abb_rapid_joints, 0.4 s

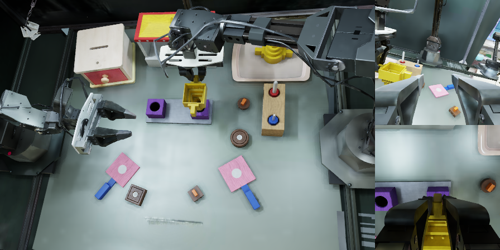R joints -21 17 -4 -1 74 73, 154 -52 126, 2 2 -100, -4 -100 -2, 12. L joints -2 -13 66 -2 -53 -13, -8 80 210, -1 -100 0, -97 1 26, 41. Camera -241 -192 854, 33 20 -92, 7 -98 -18
T_ROB_R: MoveAbsJ [-21.4,16.7,-3.7,-0.7,74.4,72.6], vmax, fine, tool0;
T_ROB_R: g_MoveTo 12.0;
T_ROB_L: MoveAbsJ [-2.4,-13.3,66.0,-2.3,-53.4,-13.4], vmax, fine, tool0;
T_ROB_L: g_MoveTo 40.9;

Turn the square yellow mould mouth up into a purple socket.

T_ROB_R: MoveAbsJ [-21.4,18.1,-2.0,-0.7,71.6,72.7], vmax, fine, tool0;
T_ROB_R: g_MoveTo 0.0;
